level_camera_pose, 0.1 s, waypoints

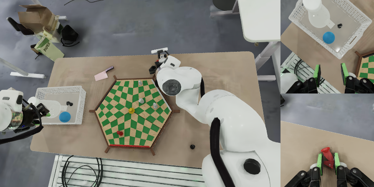R -51 837 487, -17 67 72, 97 0 23, 22. L -542 610 148, -17 97 20, 76 0 65, 43. Camera 853, -18 92 35, 98 19 0
R487709372483567572597500523022 L365653287483597520576500565043

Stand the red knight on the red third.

R486695369483567572597500524000
